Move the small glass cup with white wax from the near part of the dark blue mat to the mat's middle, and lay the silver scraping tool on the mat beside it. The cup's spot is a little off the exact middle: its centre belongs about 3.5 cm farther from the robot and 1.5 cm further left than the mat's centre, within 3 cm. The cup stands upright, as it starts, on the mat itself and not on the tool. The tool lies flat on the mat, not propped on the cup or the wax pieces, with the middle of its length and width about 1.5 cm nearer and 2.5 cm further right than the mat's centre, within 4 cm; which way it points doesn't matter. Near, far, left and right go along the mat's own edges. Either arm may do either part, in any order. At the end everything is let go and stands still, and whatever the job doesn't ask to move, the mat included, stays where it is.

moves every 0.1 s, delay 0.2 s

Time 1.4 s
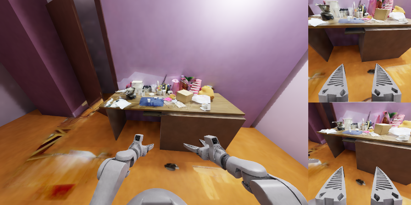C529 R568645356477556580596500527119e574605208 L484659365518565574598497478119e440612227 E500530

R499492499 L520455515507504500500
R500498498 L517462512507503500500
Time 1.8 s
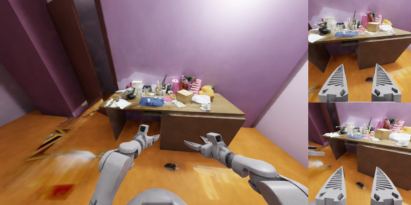C529 R567638356475553581595500530119e575604207 L494640371524556579596499472119e440613234 E500530

L502492503
L500497501
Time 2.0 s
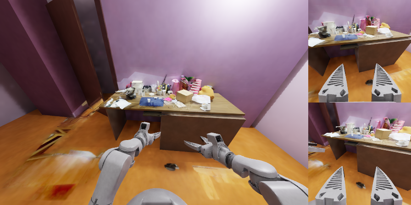C529 R567638356475553581595500530119e575604207 L496635372525553581596500470119e440613235 E500530

hold
hold
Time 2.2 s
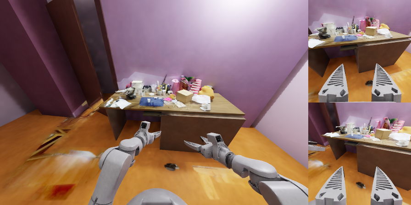C529 R567638356474553581595500530119e575604207 L496634373525553581595500470119e441613236 E500530

hold
B505500500
B510500501
B515500501
B519500501
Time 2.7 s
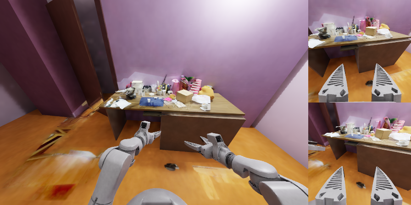C529 R567638356474553581595500530119e575604207 L496634373525553581595500470119e440613236 E500530

B521501501
B522501502
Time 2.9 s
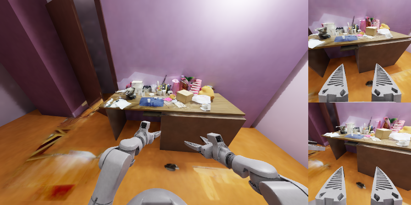C529 R567638356474553581595500530119e575604206 L496634373525553581595500470119e440613236 E500530

B522501502
B522501502
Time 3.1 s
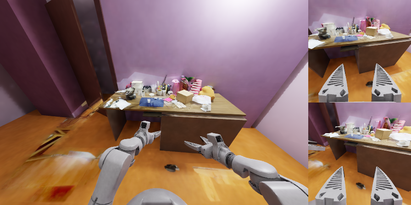C529 R567638356474553581595500530119e575604206 L496634373525553581595500470119e440613236 E500530

B522501502
B522502502
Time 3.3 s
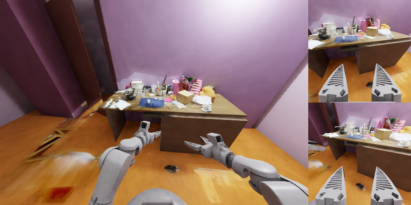C529 R567638356474553581595500530119e575604206 L496634373525553581595500470119e441613236 E500530

B522502501
B522502501
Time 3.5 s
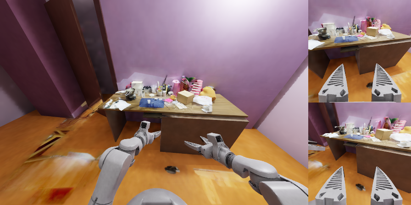C529 R567638356474553581595500530119e575604206 L496634373525553581595500470119e440613236 E500530

B522502502
B522502502
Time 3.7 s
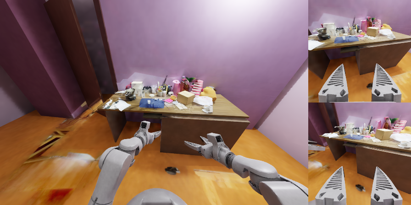C529 R567638356474553581595500530119e575604206 L496634373525553581595500470119e441613236 E500530

B522502502
B522502502
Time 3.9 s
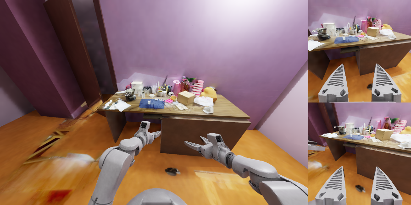C529 R567638356474553581595500530119e575604206 L496634373525553581595500470119e441613236 E500530

B522502502
B522502502
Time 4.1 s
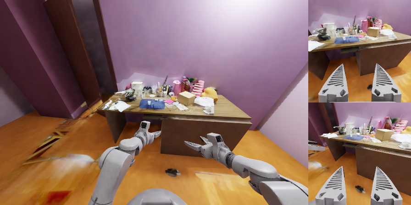C529 R567638356474553581595500530119e575604206 L496634373525553581595500470119e441613236 E500530

B522503502
B522503502
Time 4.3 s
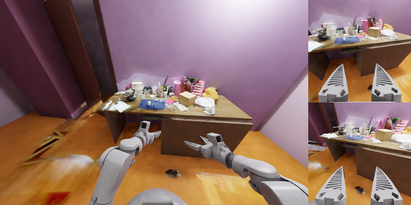C529 R567638356474553581595500530119e575604206 L496634373525553581595500470119e440613236 E500530

B522503502
B522502502
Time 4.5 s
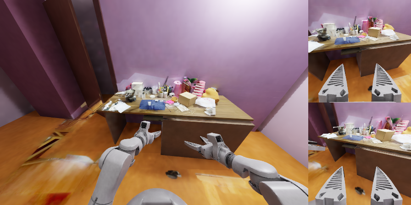C529 R567638356474553581595500530119e575604206 L496634373525553581595500470119e440613236 E500530

B522502502
B522502502
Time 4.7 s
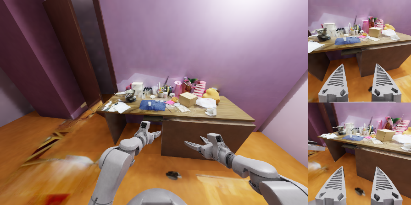C529 R567638356474553581595500530119e575604206 L496634373525553581595500470119e441613236 E500530

B522502502
B522502502
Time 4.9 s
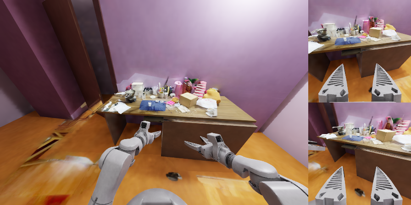C529 R567638356474553581595500530119e575604206 L496634373525553581595500470119e440613236 E500530

B522502502
B522503502
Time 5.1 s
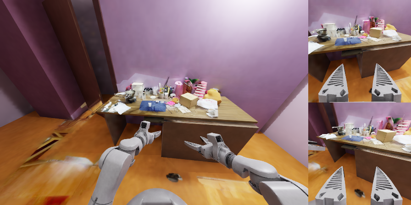C529 R567638356474553581595500530119e575604206 L496634373525553581595500470119e440613236 E500530

B522503502
B522503502
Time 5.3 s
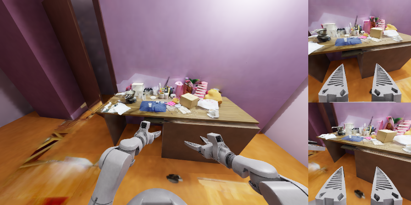C529 R567638356474553581595500530119e575604206 L496634373525553581595500470119e440613236 E500530

B522502502
B522502502
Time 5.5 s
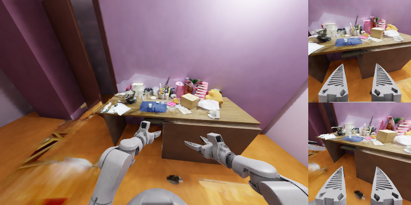C529 R567638356474553581595500530119e575604206 L496634373525553581595500470119e441613236 E500530

B522502502
B522502502
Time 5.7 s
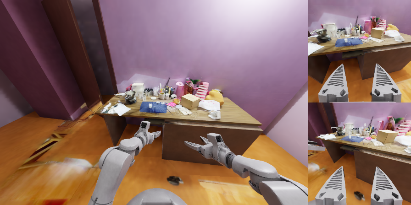C529 R567638356474553581595500530119e575604206 L496634373525553581595500470119e440613236 E500530

B522502502
B522502502
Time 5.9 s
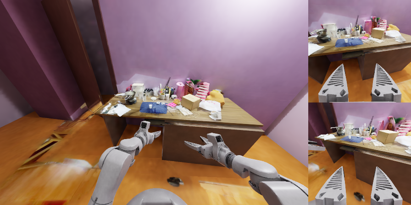C529 R567638356474553581595500530119e575604206 L496634373525553581595500470119e440613236 E500530

B522503502
B522503502
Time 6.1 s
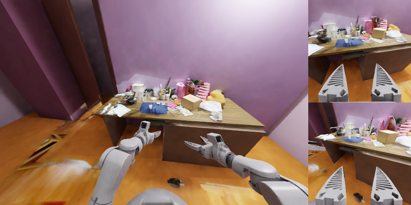C529 R567638356474553581595500530119e575604206 L496634373525553581595500470119e440613236 E500530

B522503502
B522502502
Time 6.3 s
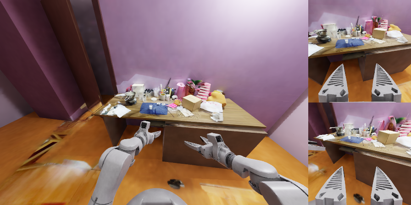C529 R567638356474553581595500530119e575604206 L496634373525553581595500470119e440613236 E500530

B522502502
B522502502
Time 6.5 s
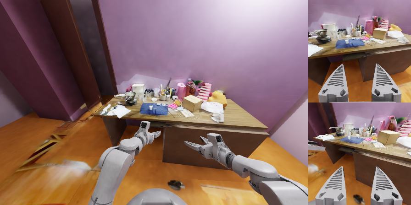C529 R567638356474553581595500530119e575604206 L496634373525553581595500470119e441613236 E500530

B522502502
B522502502
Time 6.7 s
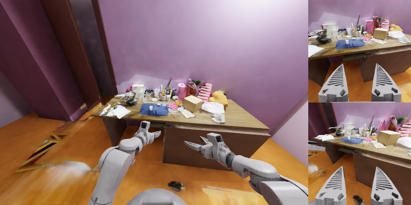C529 R567638356474553581595500530119e575604206 L496634373525553581595500470119e440613236 E500530

B522502502
B522502502
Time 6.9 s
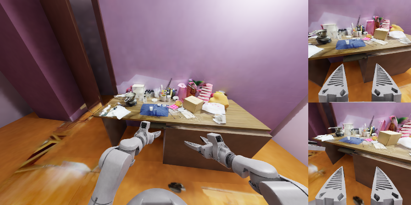C529 R567638356474553581595500530119e575604206 L496634373525553581595500470119e440613236 E500530

B522503502
B522503502
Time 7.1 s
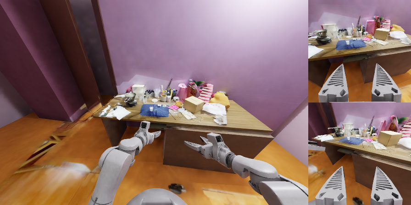C529 R567638356474553581595500530119e575604206 L496634373525553581595500470119e440613236 E500530

B522503502
B522502502
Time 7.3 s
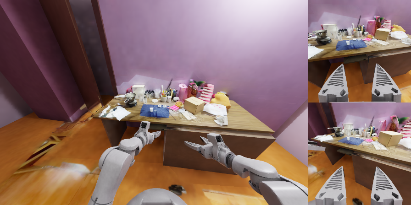C529 R567638356474553581595500530119e575604206 L496634373525553581595500470119e440613236 E500530

B522502502
B522502502
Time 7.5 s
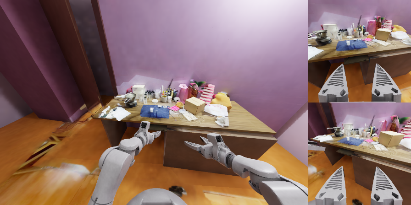C529 R567638356474553581595500530119e575604206 L496634373525553581595500470119e441613236 E500530

B522502502
B522502502
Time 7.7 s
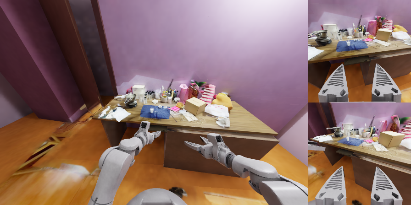C529 R567638356474553581595500530119e575604206 L496634373525553581595500470119e440613236 E500530

B522502502
B522502502
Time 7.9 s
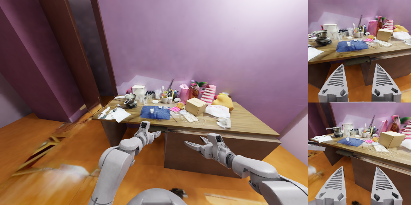C529 R567638356474553581595500530119e575604206 L496634373525553581595500470119e440613236 E500530

B522503502
B522503502
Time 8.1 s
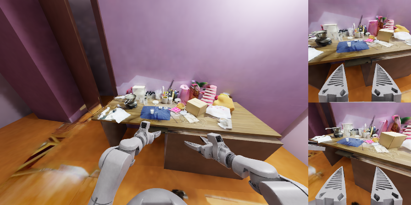C529 R567638356474553581595500530119e575604206 L496634373525553581595500470119e440613236 E500530

B522503502
B522502502
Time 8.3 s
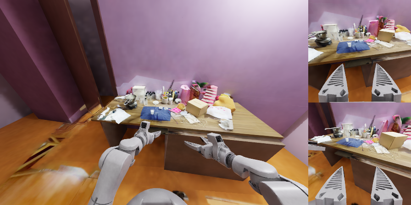C529 R567638356474553581595500530119e575604206 L496634373525553581595500470119e440613236 E500530

B522502502
B522502502
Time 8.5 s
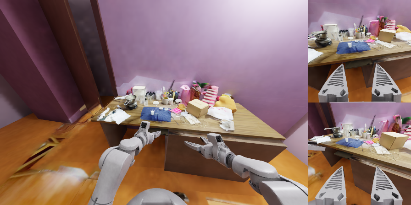C529 R567638356474553581595500530119e575604206 L496634373525553581595500470119e441613236 E500530

B522502502
B522502502
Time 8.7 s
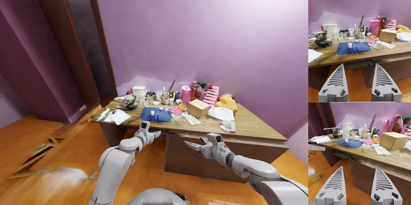C529 R567638356474553581595500530119e575604206 L496634373525553581595500470119e440613236 E500530

B522502501
B522502502
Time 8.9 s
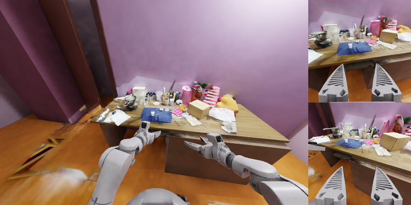C529 R567638356474553581595500530119e575604206 L496634373525553581595500470119e440613236 E500530

B522502502
B522503502
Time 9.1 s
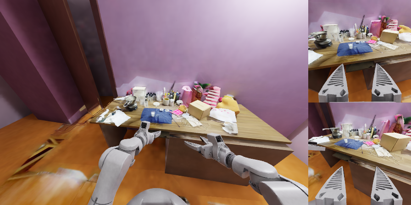C529 R567638356474553581595500530119e575604206 L496634373525553581595500470119e440613236 E500530

B522503502
B522503502
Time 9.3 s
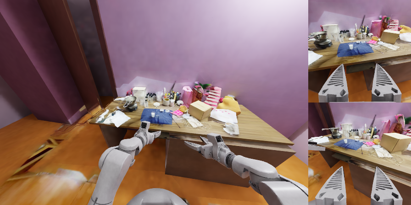C529 R567638356474553581595500530119e575604206 L496634373525553581595500470119e440613236 E500530

B522502502
B523502502
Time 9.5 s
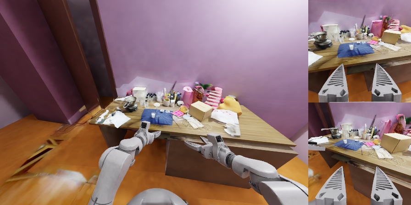C529 R567638356474553581595500530119e575604206 L496634373525553581595500470119e441613236 E500530

B523502502
B523502502
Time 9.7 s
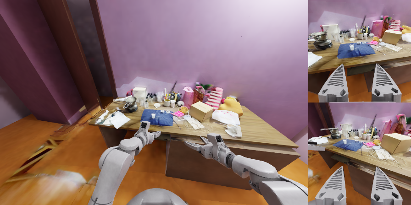C529 R567638356474553581595500530119e575604206 L496634373525553581595500470119e440613236 E500530

B522502502
B522502502
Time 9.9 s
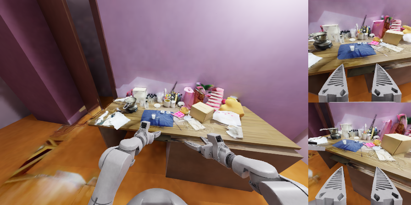C529 R567638356474553581595500530119e575604206 L496634373525553581595500470119e440613236 E500530

B522502502
B522502502
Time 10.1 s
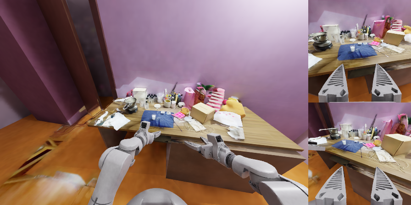C529 R567638356474553581595500530119e575604206 L496634373525553581595500470119e440613236 E500530

B522503502
B522503502
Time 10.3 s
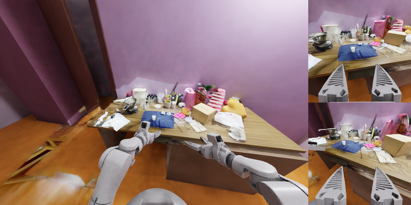C529 R567638356474553581595500530119e575604206 L496634373525553581595500470119e440613236 E500530

B522503502
B522502502
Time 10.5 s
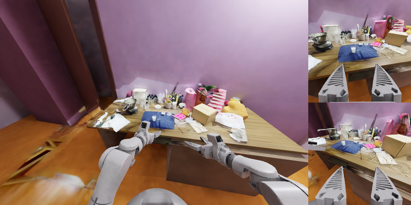C529 R567638356474553581595500530119e575604206 L496634373525553581595500470119e440613236 E500530

B522502502
B522502502
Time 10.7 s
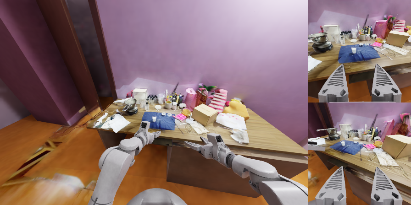C529 R567638356474553581595500530119e575604206 L496634373525553581595500470119e441613236 E500530

B522502502
B522502502
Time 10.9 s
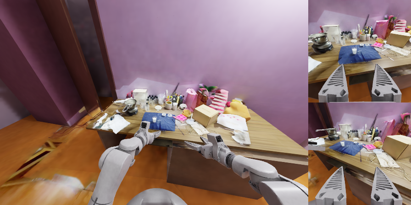C529 R567638356474553581595500530119e575604206 L496634373525553581595500470119e440613236 E500530

B522502502
B522502501
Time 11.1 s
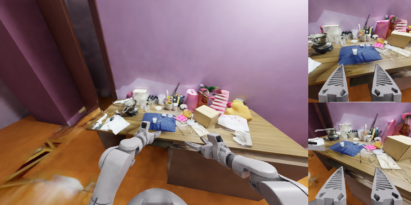C529 R567638356474553581595500530119e575604206 L496634373525553581595500470119e440613236 E500530

B522502502
B522502502
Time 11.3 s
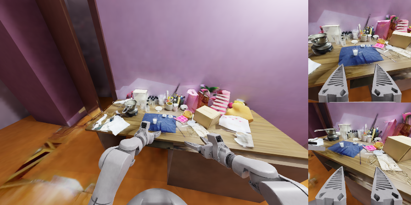C529 R567638356474553581595500530119e575604206 L496634373525553581595500470119e440613236 E500530

B522502502
B522502502
